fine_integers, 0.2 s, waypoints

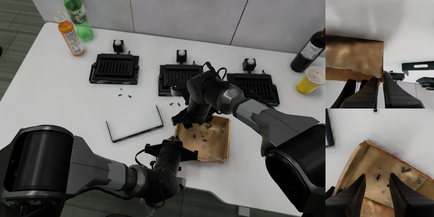R 305 -67 60, 1 1 -100, 49 -87 0, 36. L 241 -20 50, 73 -4 -68, -2 100 -8, 6. Camera 13 -28 705, 45 9 -89, 19 -98 0
30511,-6693,5984,-30327,-7988,-252,3573,24051,-1985,5036,-598,23213,-878,612

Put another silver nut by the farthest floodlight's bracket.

30325,-7297,4645,-30527,-7625,-60,3630,24046,-1968,5034,-592,23194,-856,328
